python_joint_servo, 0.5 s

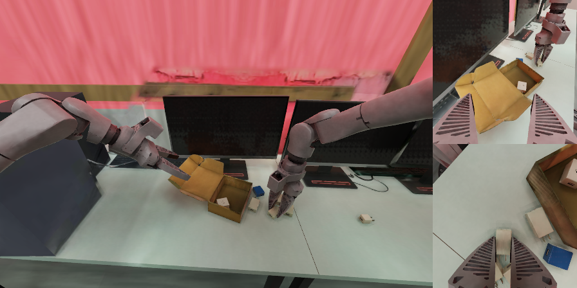R joints 61 -37 -146 -89 28 6 51, 490 -199 20, -9 11 -99, 80 60 0, 31. L joints 24 68 15 -118 -41 56 -52, 535 163 196, 34 -62 -71, -88 -48 0, 119. Base. Camera 49 24 607, 84 2 -54, 3 -100 1
right.servo_j([1.073, -0.641, -2.542, -1.558, 0.495, 0.110, 0.883])
right.gripper.move(0.031)
left.servo_j([0.424, 1.181, 0.257, -2.058, -0.715, 0.980, -0.908])
left.gripper.move(0.119)
base.move(0.000, 0.000, 0.000)

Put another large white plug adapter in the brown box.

right.servo_j([1.128, -0.656, -2.541, -1.592, 0.510, 0.107, 0.925])
right.gripper.move(0.000)
